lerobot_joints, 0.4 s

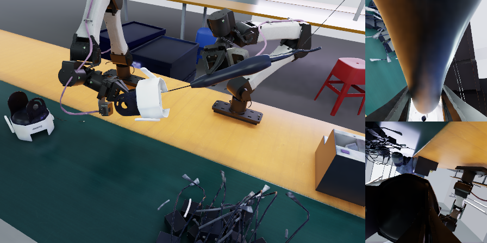R joints 18 109 68 -26 -72 95, 311 -10 157, -18 94 -29, -91 -27 -30, 3. L joints -41 34 34 -23 -47 -87, 247 228 271, 95 14 -28, 31 -31 90, 35. Camera 881 421 580, -75 -32 -58, -44 90 7
{"right_j1.pos": 18.1, "right_j2.pos": 109.0, "right_j3.pos": 67.7, "right_j4.pos": -25.7, "right_j5.pos": -71.5, "right_j6.pos": 95.5, "right_grip.pos": 3, "left_j1.pos": -41.0, "left_j2.pos": 34.4, "left_j3.pos": 33.8, "left_j4.pos": -23.4, "left_j5.pos": -47.2, "left_j6.pos": -87.3, "left_grip.pos": 39}

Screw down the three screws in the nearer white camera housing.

{"right_j1.pos": 18.1, "right_j2.pos": 109.5, "right_j3.pos": 68.4, "right_j4.pos": -26.3, "right_j5.pos": -71.2, "right_j6.pos": 94.6, "right_grip.pos": 0, "left_j1.pos": -41.8, "left_j2.pos": 34.5, "left_j3.pos": 33.2, "left_j4.pos": -21.0, "left_j5.pos": -48.9, "left_j6.pos": -86.3, "left_grip.pos": 0}
